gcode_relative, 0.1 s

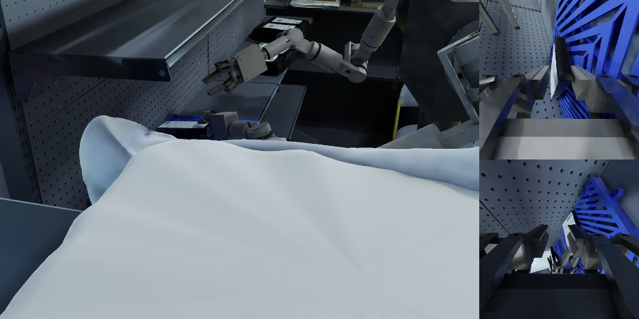R 671 -324 148, 79 52 -34, -29 -18 -94, 31. L 676 -178 65, 50 -79 -36, -20 30 -93, 32. Base. Camera 490 1216 712, 5 -88 -47, -100 -6 0

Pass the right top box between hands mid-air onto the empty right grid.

T1 G91 G1 X0.0 Y0.0 Z0.0 A0.0 B0.0 C0.0 S30.7
T2 G91 G1 X0.7 Y-0.9 Z-0.3 A2.2 B1.1 C-0.1 S41.9
